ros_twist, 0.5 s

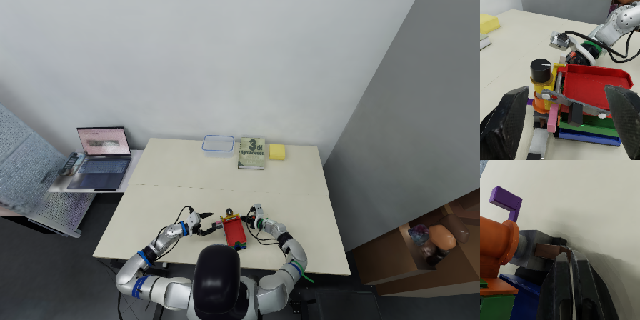R 349 -47 30, 41 78 -47, 43 -62 -65, 0. L 272 76 182, 40 -88 -26, -91 -42 0, 59. Camera -48 -63 1021, 62 3 -79, 2 -100 -2

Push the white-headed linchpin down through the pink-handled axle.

right_twist: {linear: {x: -0.020, y: -0.051, z: 0.020}, angular: {x: -0.02, y: -0.10, z: -0.01}}
right_gripper: {position: 0.000}
left_twist: {linear: {x: -0.016, y: 0.007, z: -0.011}, angular: {x: 0.10, y: 0.05, z: 0.00}}
left_gripper: {position: 0.060}
